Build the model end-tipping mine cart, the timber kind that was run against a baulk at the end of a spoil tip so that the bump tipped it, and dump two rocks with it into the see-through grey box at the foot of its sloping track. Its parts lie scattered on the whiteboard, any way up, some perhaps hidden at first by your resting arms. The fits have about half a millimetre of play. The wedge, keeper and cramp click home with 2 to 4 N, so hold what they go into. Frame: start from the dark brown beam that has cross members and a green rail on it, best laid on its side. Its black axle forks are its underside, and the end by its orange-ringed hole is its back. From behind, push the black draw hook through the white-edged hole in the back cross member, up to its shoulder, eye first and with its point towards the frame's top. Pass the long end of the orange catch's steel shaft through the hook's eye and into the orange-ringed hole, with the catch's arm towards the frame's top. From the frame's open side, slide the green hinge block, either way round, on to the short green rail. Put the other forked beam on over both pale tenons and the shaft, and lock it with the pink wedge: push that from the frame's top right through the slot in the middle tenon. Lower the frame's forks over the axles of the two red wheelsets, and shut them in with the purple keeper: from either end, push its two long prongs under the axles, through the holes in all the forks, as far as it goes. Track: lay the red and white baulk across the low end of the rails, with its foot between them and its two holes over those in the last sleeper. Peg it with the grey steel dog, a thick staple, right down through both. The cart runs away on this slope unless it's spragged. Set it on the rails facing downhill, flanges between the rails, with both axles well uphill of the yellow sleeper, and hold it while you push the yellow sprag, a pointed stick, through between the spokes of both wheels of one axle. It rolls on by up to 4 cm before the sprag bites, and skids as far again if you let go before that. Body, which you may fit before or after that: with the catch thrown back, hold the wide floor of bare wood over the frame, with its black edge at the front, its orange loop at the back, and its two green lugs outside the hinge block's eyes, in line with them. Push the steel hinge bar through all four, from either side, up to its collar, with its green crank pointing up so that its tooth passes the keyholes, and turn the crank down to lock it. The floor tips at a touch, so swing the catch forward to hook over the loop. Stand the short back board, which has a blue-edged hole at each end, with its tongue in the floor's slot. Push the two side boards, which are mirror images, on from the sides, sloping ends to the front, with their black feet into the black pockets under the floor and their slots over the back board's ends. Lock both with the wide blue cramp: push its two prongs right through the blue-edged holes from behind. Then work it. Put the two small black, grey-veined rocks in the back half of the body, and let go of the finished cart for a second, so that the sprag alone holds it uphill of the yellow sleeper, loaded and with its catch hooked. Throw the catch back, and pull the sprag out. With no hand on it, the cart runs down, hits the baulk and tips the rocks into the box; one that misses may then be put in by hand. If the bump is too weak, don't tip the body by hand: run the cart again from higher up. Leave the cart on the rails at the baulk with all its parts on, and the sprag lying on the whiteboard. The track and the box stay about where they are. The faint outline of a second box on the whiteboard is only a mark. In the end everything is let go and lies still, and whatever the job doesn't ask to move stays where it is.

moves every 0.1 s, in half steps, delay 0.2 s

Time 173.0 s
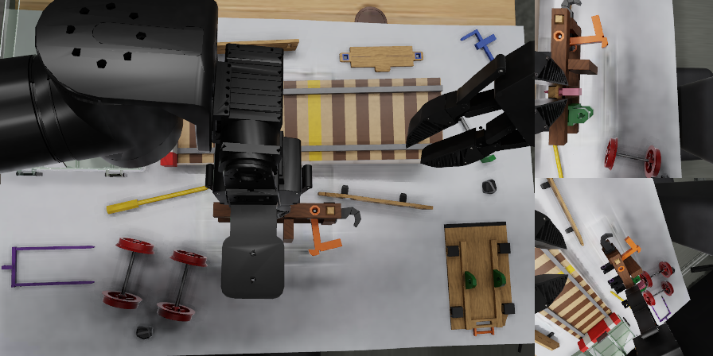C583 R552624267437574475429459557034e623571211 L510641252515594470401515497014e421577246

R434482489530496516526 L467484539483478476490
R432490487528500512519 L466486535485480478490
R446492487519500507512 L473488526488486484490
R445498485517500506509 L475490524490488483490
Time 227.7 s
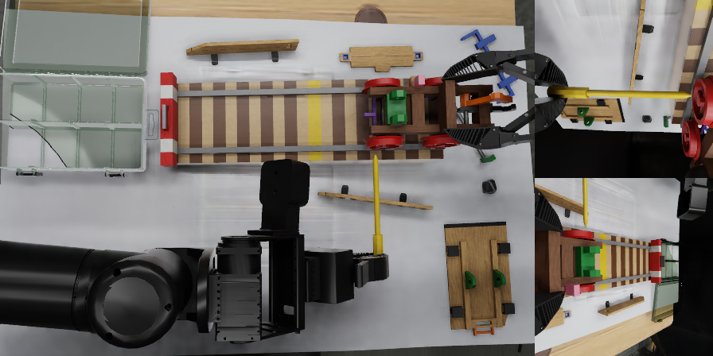C583 R568639281421561500500500600060e627576200 L551651232578563500563422500011e418609229

L503496504
L503494504
L503494504
L503494504
L503496504
L503496504
L502496502
L502496502
L502496502
L502496502
L501498510
L498500516
L498500516
L500500514
L500500512
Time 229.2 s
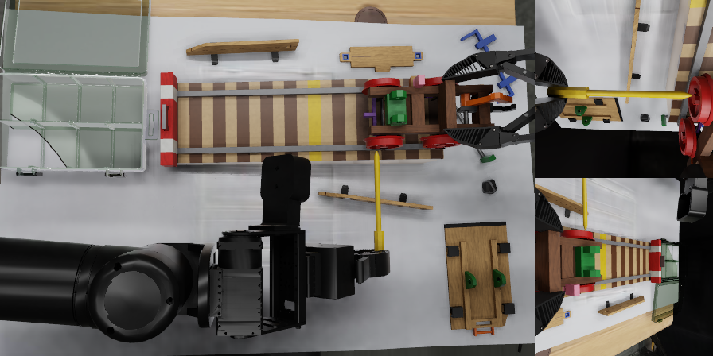C583 R568639281421561500500500600060e627576200 L551650234578563500563422500012e418608230

L500498512
L500498512
L500498514
L500498514
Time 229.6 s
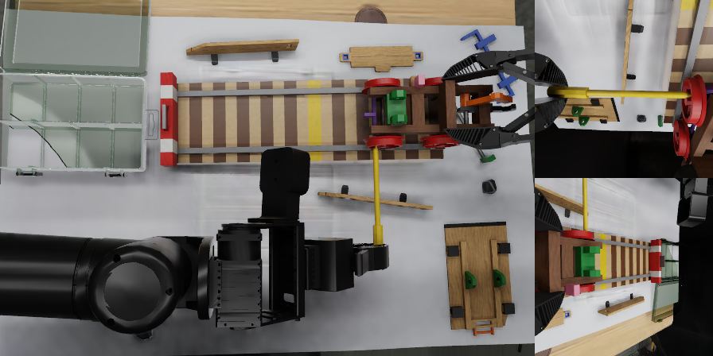C583 R568639281421561500500500600060e627576200 L551651235578563500563422500012e418608230

L502498512
L502498512
L502498512
L500498512
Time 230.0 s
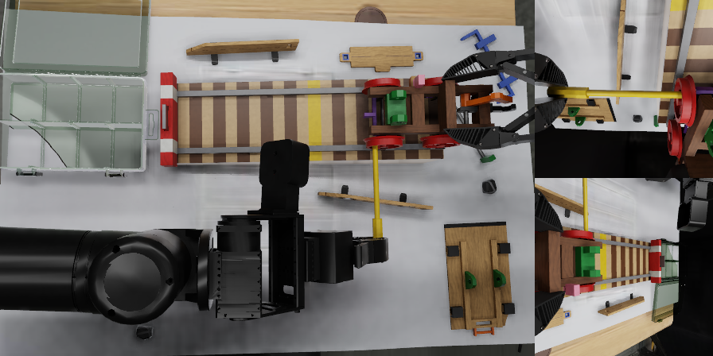C583 R568639281421561500500500600060e627576200 L551651237578563500563422500012e418607231

L501498510
L502498512
L502498512
L500498512
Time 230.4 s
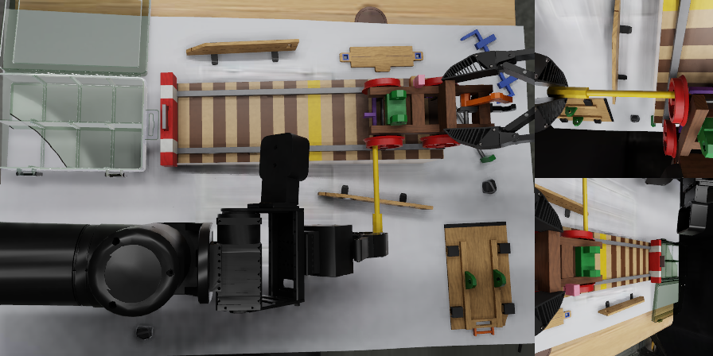C583 R568639281421561499500500600060e627576200 L551651239578563500563422500012e418607231

L500498512
L501498508
L501498506
hold
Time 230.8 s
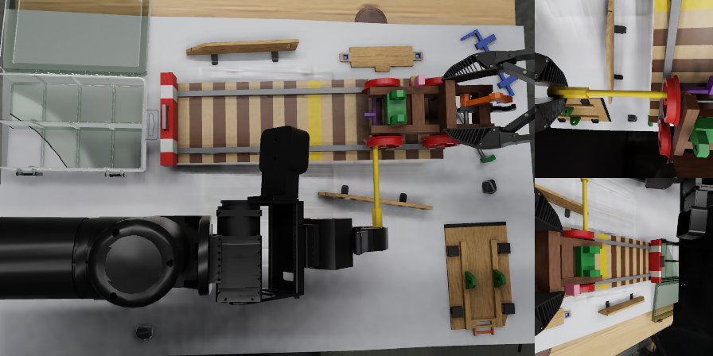C583 R568639281421561499500500600060e627576200 L551651241578563500563422500012e418606232

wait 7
L500498502
L500498514
L499500524
L500500532
L500500530
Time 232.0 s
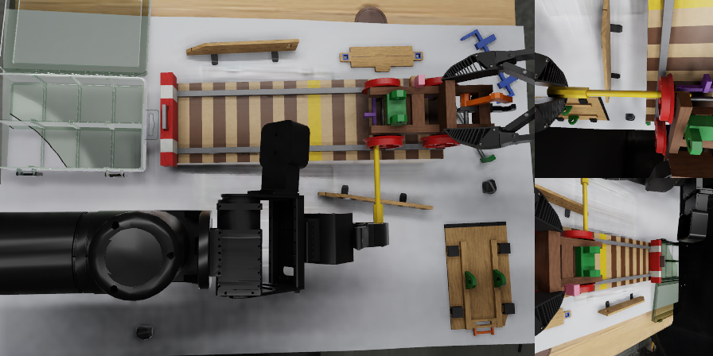C583 R568639281421561499500500600060e627576200 L551650243578562500562422500012e418605233

L498500533
L498500531
L500500532
L500500530
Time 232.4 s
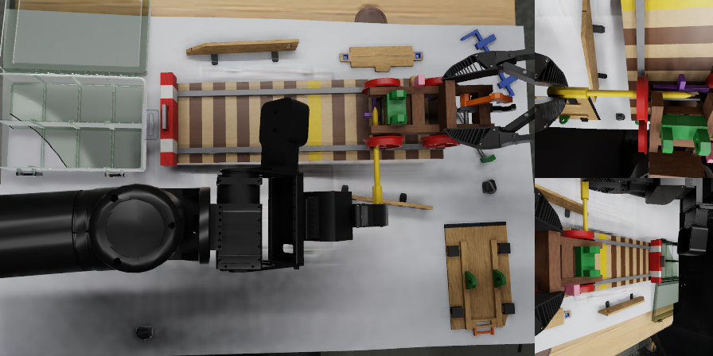C583 R568639281421561499500500600060e627576200 L551650249578562500562422500012e419603234

L498500531
L500500526
L501500520
L500500516
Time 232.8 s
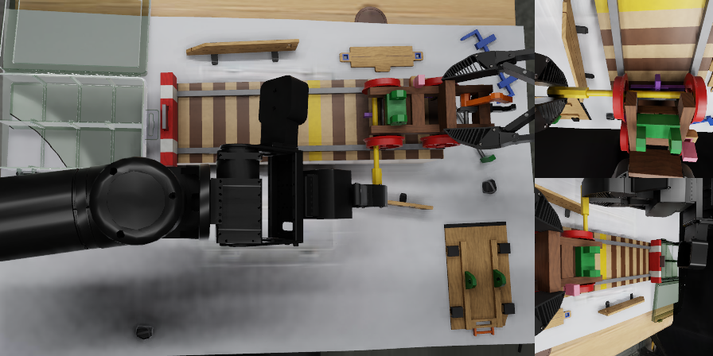C583 R568639281421561499500500600060e627576200 L551650255578562500562422500012e420602236

L498500514
L498500516e504504499
L500500516e506506499
L500502512
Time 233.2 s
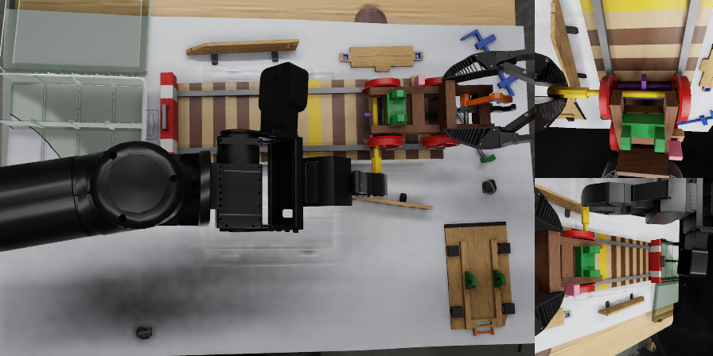C583 R568639281421561499500500600060e627576200 L551650258578562500562422499012e421601236

L499502508
L499502504
hold
hold
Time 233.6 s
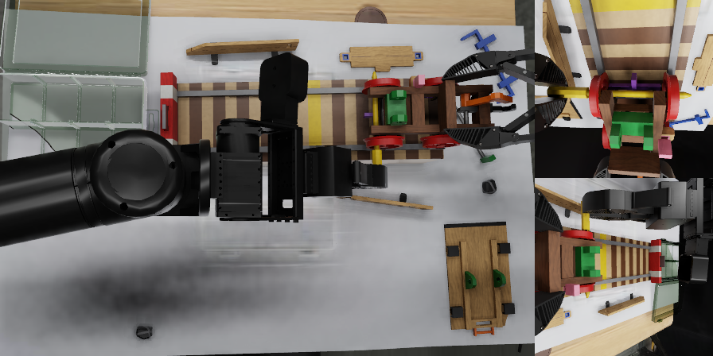C583 R568639281421561500500500600060e627576200 L551650260578562500562422500012e422601236

hold
L500502500500500500514
L500502500500500500511
L500500500500500500509
hold
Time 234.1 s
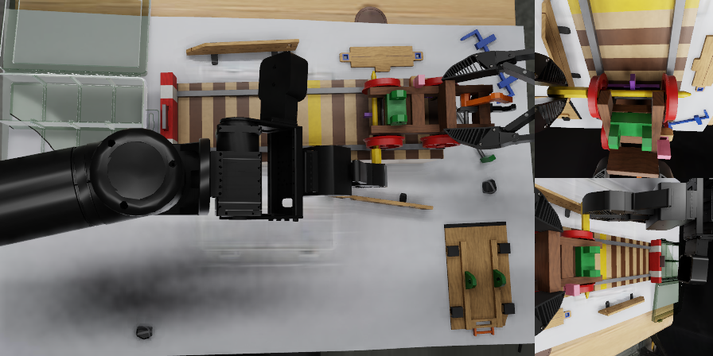C583 R568639281421561500500500600060e627576200 L551650260578562500562422500019e422601236

hold
hold
hold
L490492499
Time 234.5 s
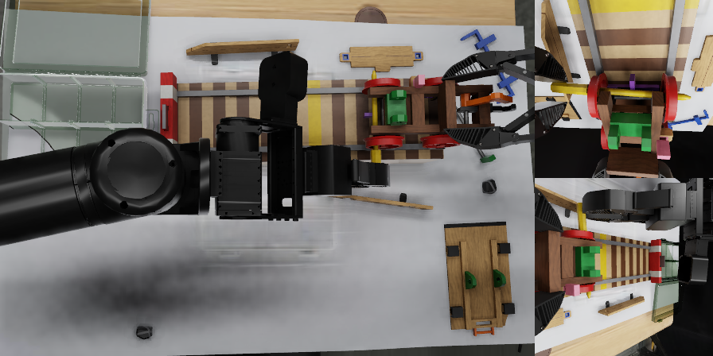C583 R568639281421561500500500600060e627576200 L551650260578562500562422500021e421601236

L480484499
L474480502
L474480500
L465474499
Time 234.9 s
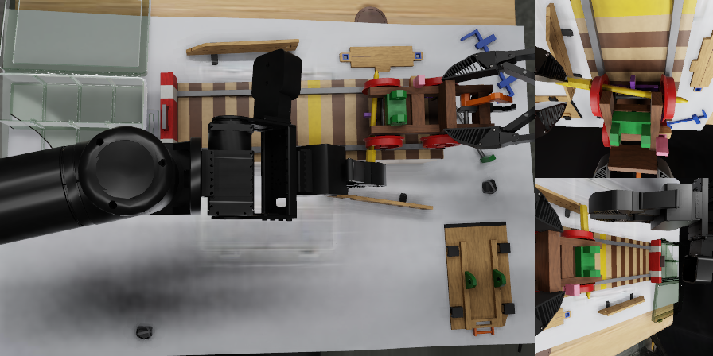C583 R568639281421561500500500600060e627576200 L548648260578562500562422500021e418600236

R500502500 L464470499
L474478500
R498502500 L480482499
R496502501 L477484497
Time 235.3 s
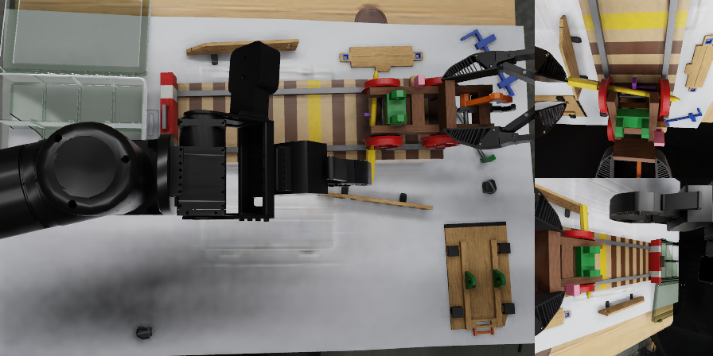C583 R568639281421561499499500600060e627576200 L542643260578562501562422500021e413598235

R494502499 L478482501
R494502499 L484486500
R494502499 L488490500
R492502499 L492496499
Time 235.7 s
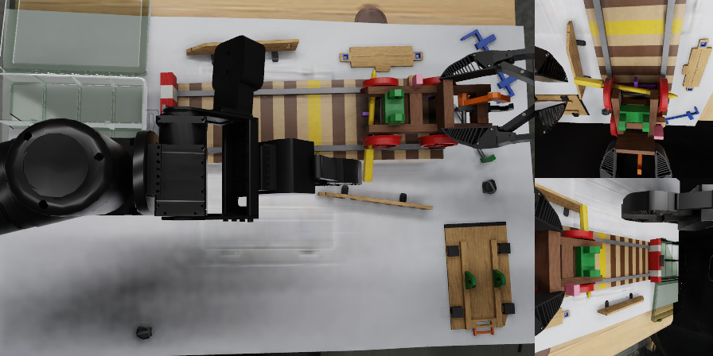C583 R567639282421561500500500600060e627576201 L538640260578562500562422500021e410596234

R486502498 L496500499
R484502498
R484502498
R492502499
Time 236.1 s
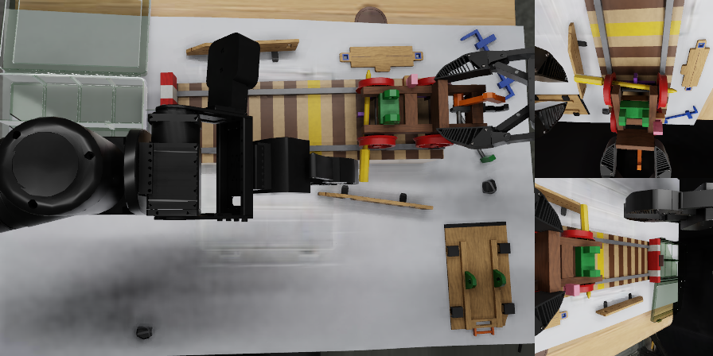C583 R565639282421561500500500600060e627577201 L538639260578562500562422500021e409596234

hold
hold
hold
R500500500500500498515
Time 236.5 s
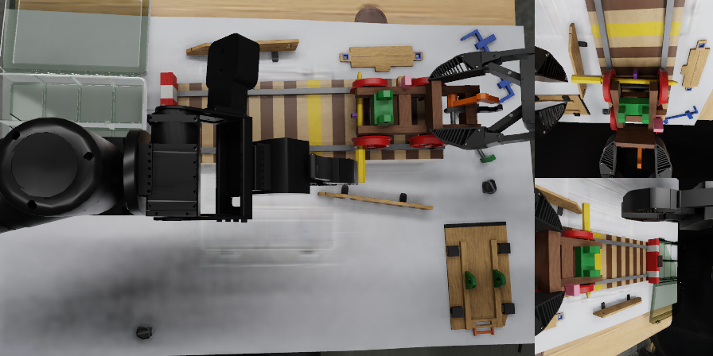C583 R564639281421561500500500600060e627577201 L537639260578562500562422500021e408596234

R500500500500500498515
R498498500500498500513
R502502500500500500507
hold
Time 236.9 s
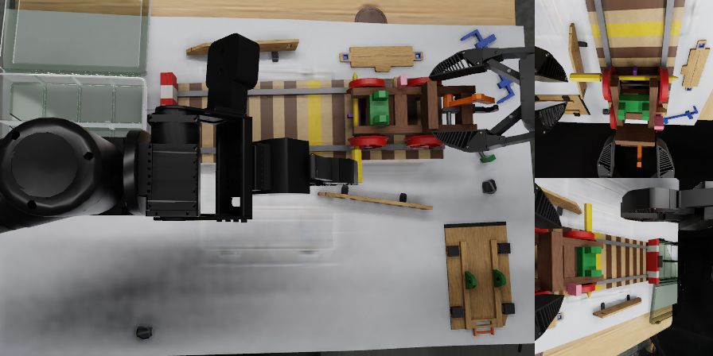C583 R563639281421561499499500600072e627577201 L537639260578562500562422500021e408596234

hold
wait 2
R518488500
R534476499
R545466504
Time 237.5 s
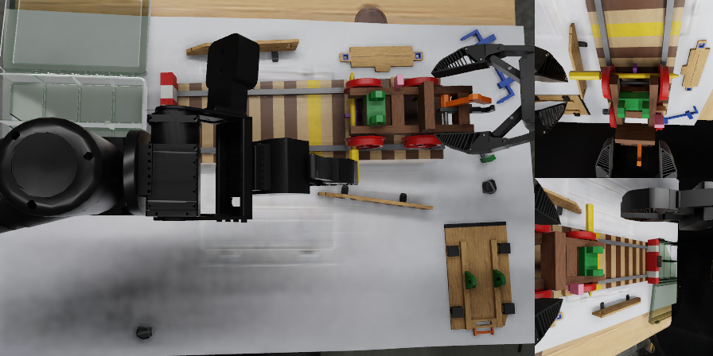C583 R564639281421561499499501600073e627576201 L537639260578562500562422500021e408596234

R545464504
R545464504
R545464504
R546464494506504503500
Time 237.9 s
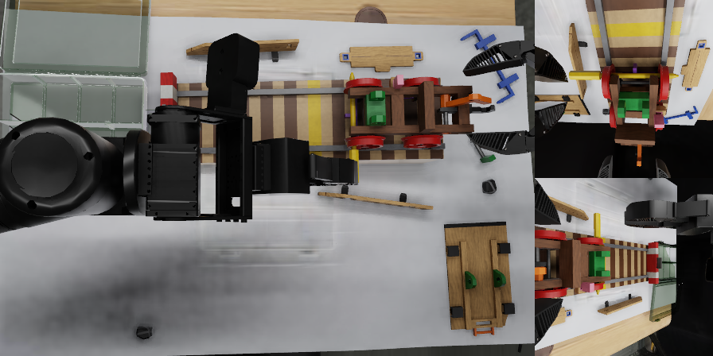C583 R573632281421561499499501600073e628573198 L537639260578562500562422500021e408596234

R548464479509508507500
R543488458514516512500
R531510445517522518500
R527534430511526519500
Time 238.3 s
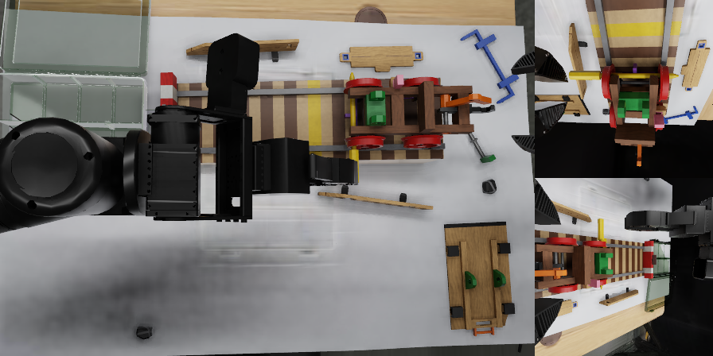C583 R582625278417556510506492599073e630568191 L537639260578562500562422500021e408596234

R520536429507530521500
R518540427501530520500
R518542425498530518500
R510528452498518512500
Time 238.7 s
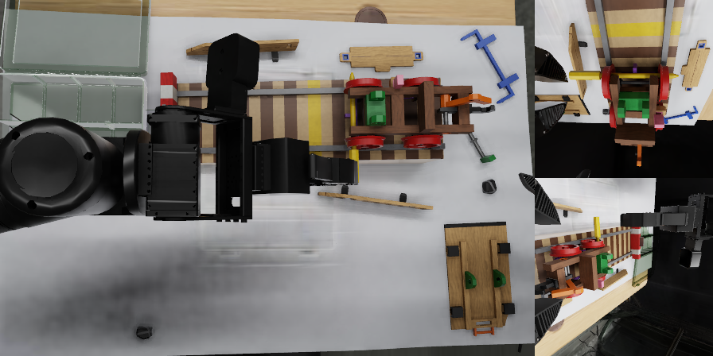C583 R588630265415540535532486594073e632560180 L537639260578562500562422500021e408596234

R507528451493520511500
R511524448496530515500
R507528449493518509500
R505528451491520509500
